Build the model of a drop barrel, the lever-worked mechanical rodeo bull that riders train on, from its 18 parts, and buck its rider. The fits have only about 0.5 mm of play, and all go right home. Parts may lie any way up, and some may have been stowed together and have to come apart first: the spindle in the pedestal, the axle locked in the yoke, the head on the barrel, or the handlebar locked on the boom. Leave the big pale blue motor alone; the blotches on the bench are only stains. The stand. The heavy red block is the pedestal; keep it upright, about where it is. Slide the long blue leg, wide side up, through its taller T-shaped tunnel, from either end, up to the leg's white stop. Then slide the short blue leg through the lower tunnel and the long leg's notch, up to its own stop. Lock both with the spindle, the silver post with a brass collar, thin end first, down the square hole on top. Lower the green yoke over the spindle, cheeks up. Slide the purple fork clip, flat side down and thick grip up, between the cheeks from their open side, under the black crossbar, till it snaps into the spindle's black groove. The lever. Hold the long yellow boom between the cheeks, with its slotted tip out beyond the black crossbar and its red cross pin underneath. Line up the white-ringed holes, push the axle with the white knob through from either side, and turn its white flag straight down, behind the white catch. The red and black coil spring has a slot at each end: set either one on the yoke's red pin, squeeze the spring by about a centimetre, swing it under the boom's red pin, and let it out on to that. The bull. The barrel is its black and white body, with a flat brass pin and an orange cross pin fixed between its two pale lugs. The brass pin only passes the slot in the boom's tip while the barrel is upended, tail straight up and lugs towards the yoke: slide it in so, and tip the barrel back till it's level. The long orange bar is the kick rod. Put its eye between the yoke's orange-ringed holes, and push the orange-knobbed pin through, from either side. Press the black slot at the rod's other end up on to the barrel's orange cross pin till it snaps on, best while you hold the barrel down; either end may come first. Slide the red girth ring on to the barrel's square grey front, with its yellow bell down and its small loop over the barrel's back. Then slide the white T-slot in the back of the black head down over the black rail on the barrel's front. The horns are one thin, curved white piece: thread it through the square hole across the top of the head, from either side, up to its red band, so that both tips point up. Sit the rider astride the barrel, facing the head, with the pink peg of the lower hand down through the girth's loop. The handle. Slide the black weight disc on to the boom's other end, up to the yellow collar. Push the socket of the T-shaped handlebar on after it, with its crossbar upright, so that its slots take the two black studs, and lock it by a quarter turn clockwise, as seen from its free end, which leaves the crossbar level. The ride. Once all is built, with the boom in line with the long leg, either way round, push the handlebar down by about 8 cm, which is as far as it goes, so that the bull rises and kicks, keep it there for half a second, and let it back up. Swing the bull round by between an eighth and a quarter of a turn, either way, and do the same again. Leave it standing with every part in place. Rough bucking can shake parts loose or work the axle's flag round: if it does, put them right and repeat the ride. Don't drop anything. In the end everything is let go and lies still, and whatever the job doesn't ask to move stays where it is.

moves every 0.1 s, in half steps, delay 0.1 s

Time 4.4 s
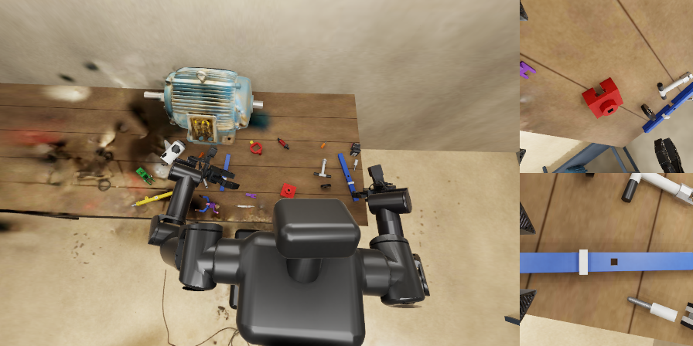C573 R628779313495596526597499523050e621705222 L481771320586549484529429436104e430703254

R497550516498502500500
R499546514
R499538512
R500532508
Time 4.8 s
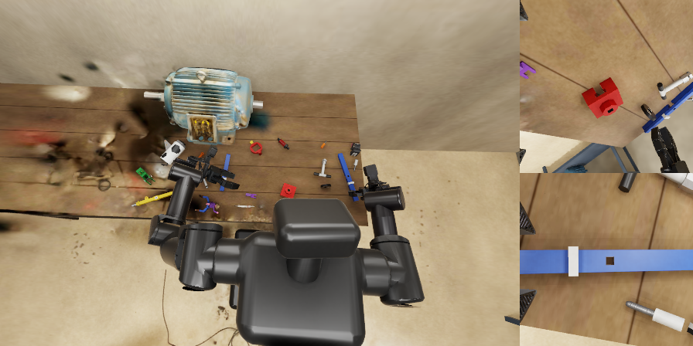C573 R628788315495597525597499523050e618707225 L481771320586549484529429436104e430703254

R500524506
R500518504
R500508502498500500460
R500502502498500500460
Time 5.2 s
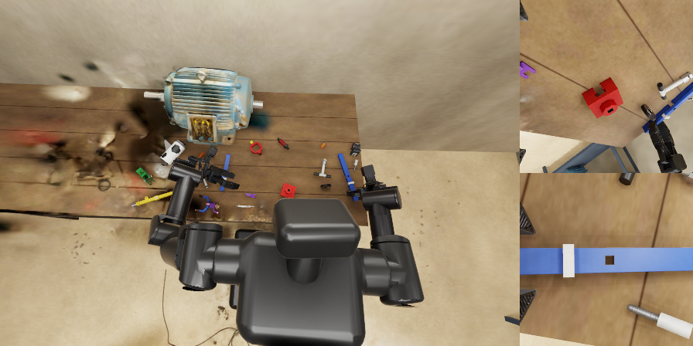C573 R627792316495597525597499523046e616708227 L481771320586549484529429436104e430703254

R502498502500500500460
R504500498500500498477
R504500498500500498477
R504500498500500500477
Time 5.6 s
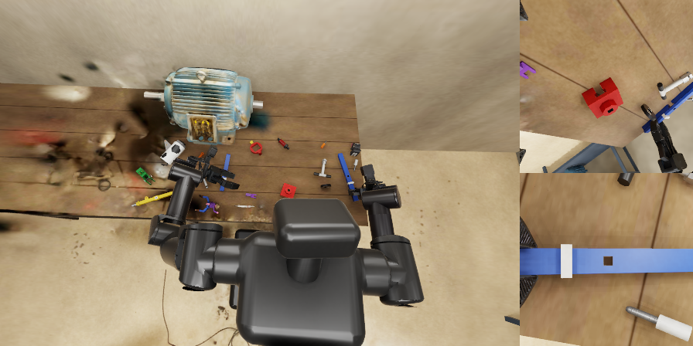C573 R627793317495597525597499523024e616708227 L481771320586549484529429436104e430703254

R504500498
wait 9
R500492500
R500486500
R498466502502496500490
R496452500502494500490
